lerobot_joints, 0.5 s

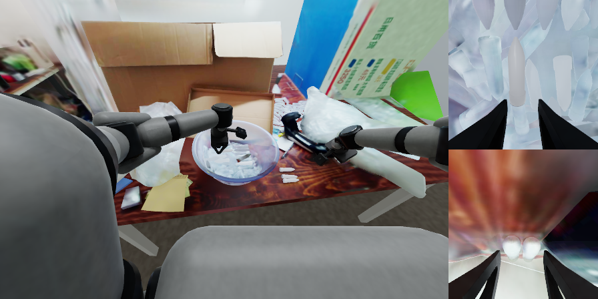R joints -57 42 -79 -54 -36 9 -50, 544 -470 25, 16 -52 -84, 95 31 -1, 44. L joints -52 23 -62 -87 -24 56 -76, 546 85 77, 0 5 -100, -100 -8 -1, 31. Torso joints 559. Base. Camera 63 59 572, 70 0 -72, 0 -100 0
{"right_j1.pos": -56.9, "right_j2.pos": 42.1, "right_j3.pos": -79.2, "right_j4.pos": -54.0, "right_j5.pos": -35.6, "right_j6.pos": 9.2, "right_j7.pos": -49.6, "right_grip.pos": 49, "left_j1.pos": -52.3, "left_j2.pos": 22.7, "left_j3.pos": -62.2, "left_j4.pos": -86.7, "left_j5.pos": -23.8, "left_j6.pos": 56.2, "left_j7.pos": -76.2, "left_grip.pos": 35, "t1.pos": 558.8, "forward.pos": 0.0, "left.pos": 0.0, "turn_left.pos": 0.0}

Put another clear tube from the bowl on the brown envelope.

{"right_j1.pos": -55.3, "right_j2.pos": 41.1, "right_j3.pos": -78.3, "right_j4.pos": -51.8, "right_j5.pos": -36.5, "right_j6.pos": 8.6, "right_j7.pos": -48.6, "right_grip.pos": 50, "left_j1.pos": -51.2, "left_j2.pos": 22.2, "left_j3.pos": -62.0, "left_j4.pos": -85.6, "left_j5.pos": -24.1, "left_j6.pos": 55.6, "left_j7.pos": -75.5, "left_grip.pos": 35, "t1.pos": 558.8, "forward.pos": 0.0, "left.pos": 0.0, "turn_left.pos": 0.0}
